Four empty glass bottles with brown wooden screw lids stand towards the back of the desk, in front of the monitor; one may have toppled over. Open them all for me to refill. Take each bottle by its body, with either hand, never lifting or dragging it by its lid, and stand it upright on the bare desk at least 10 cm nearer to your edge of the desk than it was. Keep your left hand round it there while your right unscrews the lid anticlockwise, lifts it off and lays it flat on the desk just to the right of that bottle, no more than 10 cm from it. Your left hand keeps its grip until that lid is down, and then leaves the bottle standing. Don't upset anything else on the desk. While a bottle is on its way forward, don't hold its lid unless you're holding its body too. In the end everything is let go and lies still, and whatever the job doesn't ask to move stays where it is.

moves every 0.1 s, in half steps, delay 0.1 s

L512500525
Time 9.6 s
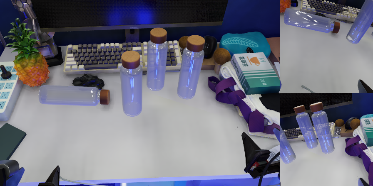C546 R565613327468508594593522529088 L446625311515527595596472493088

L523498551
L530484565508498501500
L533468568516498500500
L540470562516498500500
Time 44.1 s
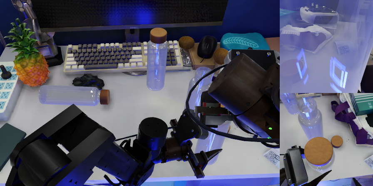C546 R545590325506571570600499492073 L549636337594512530531497405062

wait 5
R500518518 L500500500
R499534534 L500502500
R494542544
R487544545
R486540541
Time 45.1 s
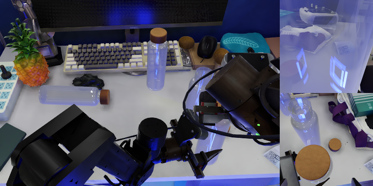C546 R546598332508570570600498491073 L549636337595511530531497405062

R486536537
R487526529
R490520523
R489510513500496504460
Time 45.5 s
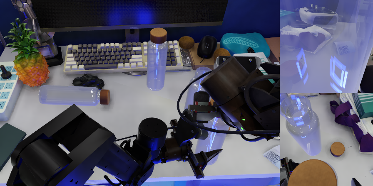C546 R545603337508571571600498491073 L549636337595511530531497405062

R491506505498496504460
R492502501498498504460
R496502502498500502460
R496502500498500502460
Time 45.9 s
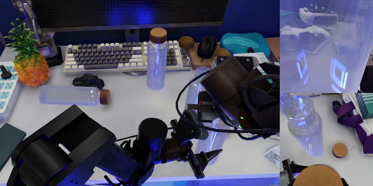C546 R544603338506571570600499492048 L550636337595511530531497405062

R498502500498498500460
R496502500498482500490
R494502499498466500490
R492502499498454500490
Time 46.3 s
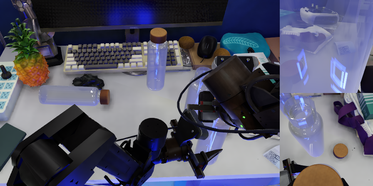C546 R545603338501571571600500499048 L550636337594511531532497405062

R490502499498450500490
R490502499498448498490 L500500496
R488502497500446498490 L500500496
R488500497500448498490 L500500496
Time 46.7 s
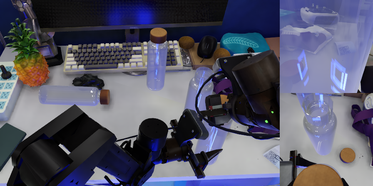C546 R545603338480571567596501527048 L550636337594511531532497405062

R488502497500448498490
R488502497500448500490
R488502497500448500490
R488502495500448500490
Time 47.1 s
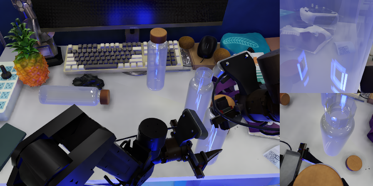C546 R544603337462571558584501554048 L549636337595511531531496405062

R488502495500448500490
R489502493498448500490
R491500493500448500490
R491500493500450500490
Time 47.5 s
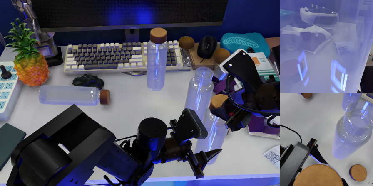C546 R544603337447572545566502575048 L549636337595511531531496405062

R491500491500450500490
R491500491500448502490
R491500491500448502490
R493498491500450502490
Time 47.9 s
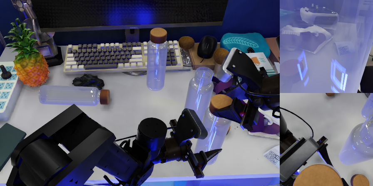C546 R543603337436572527542503591048 L549636337594511531531496405062

R493494491500454502490
R493476491500468502490
R495458491502482504490
R495446493501492506490
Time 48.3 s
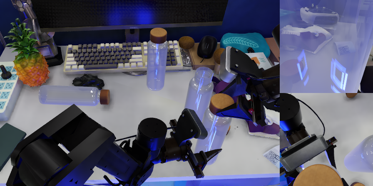C546 R544600336433573514523502597048 L549636337595511531531497405062

R494444495499496506490
R513460495497494506490
R533478493497492506490
R551494491497490508490
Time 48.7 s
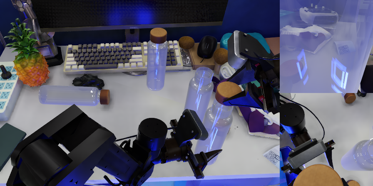C546 R548594336434574514522502597048 L549636337595511531531498405062

R557498492499486508490
R551508491499488510490
R543516492499490510490
R527528493501494510490
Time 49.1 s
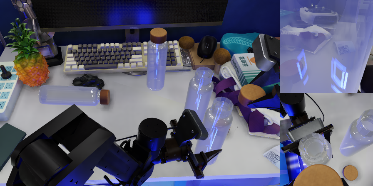C546 R560597336433574510518503598048 L549636337595511531531497405062

R515540495501498510490
R502552500501502510490
R494554503505506511490
R489558505505510509490
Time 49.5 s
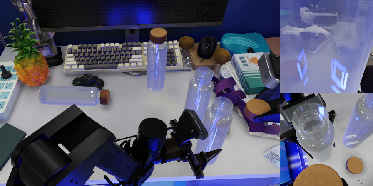C546 R563609334433574510519505598048 L549636337595511531531497405062

R489558507505512509490
R491560509503512508490
R493562509503512508490
R493562507503510506490
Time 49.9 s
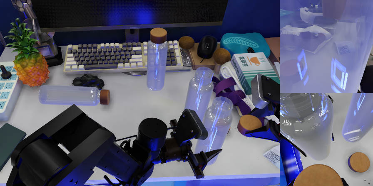C546 R563622334434573515527504596048 L549636337595511531531497405062

R493562507503510506490
R491564507503510506490
R491566507503512506490
R493536509503508506490
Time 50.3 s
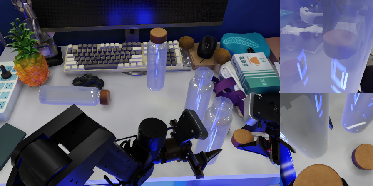C546 R563636334435573520534504594048 L549636337595511531531497405062

R493530509503506506490
R491534507503504506490
R492540501501504506490
R493520505501502506490
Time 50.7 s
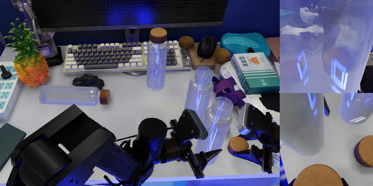C546 R563644334436573524537503593048 L549636337595511531531497405062

R493514505501500506490
R492516503501498508490
R492518499501498508490
R490512499501498506490
